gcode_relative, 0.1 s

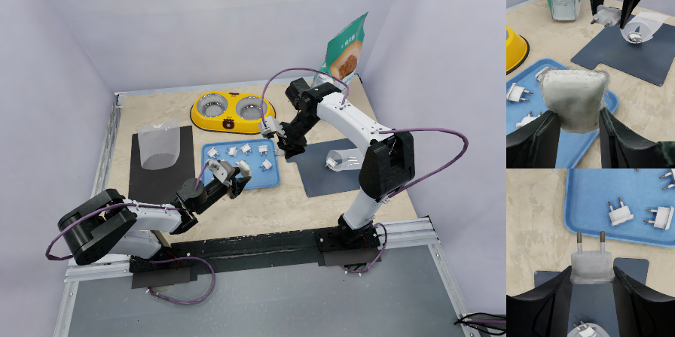R 269 -128 159, -10 53 -84, 99 15 -2, 38. L 212 15 140, 60 -80 -2, -80 -60 0, 34. Camera -190 12 889, 49 -3 -87, -10 -99 -2

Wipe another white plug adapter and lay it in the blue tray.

T1 G91 G1 X-1.1 Y20.2 Z5.6 A4.6 B-2.0 C6.6 S0.0
T2 G91 G1 X0.0 Y0.0 Z0.0 A0.0 B0.0 C0.0 S0.0
